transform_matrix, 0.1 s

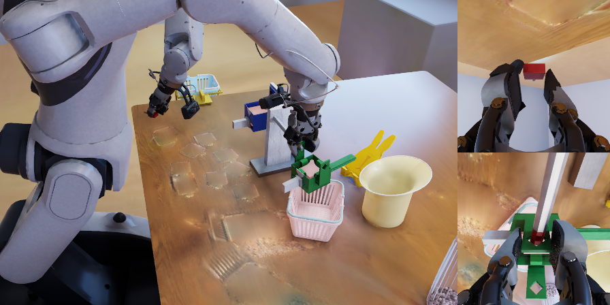R 491 -80 171, 1 15 -99, 86 50 8, 30. L 80 296 62, -45 22 -87, -43 -90 0, 21. Camera 282 -989 822, 3 81 -59, 100 -3 0
right matrix: -0.504 0.864 0.009 0.491 0.854 0.497 0.153 -0.080 0.128 0.085 -0.988 0.171; gripper: 0.030
left matrix: 0.782 -0.433 -0.449 0.080 -0.373 -0.902 0.219 0.296 -0.500 -0.004 -0.866 0.062; gripper: 0.021

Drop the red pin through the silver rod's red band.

right matrix: -0.506 0.863 0.009 0.490 0.853 0.499 0.153 -0.080 0.128 0.085 -0.988 0.171; gripper: 0.012
left matrix: 0.784 -0.432 -0.446 0.079 -0.376 -0.902 0.213 0.295 -0.494 0.001 -0.869 0.063; gripper: 0.006
